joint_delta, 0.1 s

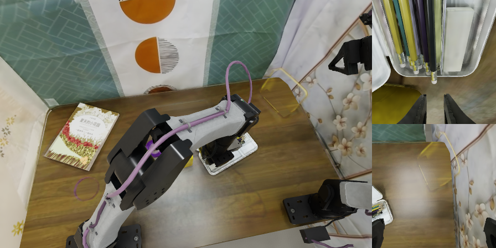R joints -13 75 92 -78 -5 -11, 283 -360 323, 48 -2 -87, -2 -100 1, 90. L joints -61 130 100 -75 -2 8, 186 -11 55, -10 23 -97, -93 -37 0, 16. Camera 3 86 665, 47 -7 -88, -16 -99 0

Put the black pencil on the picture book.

L502516504507504495499
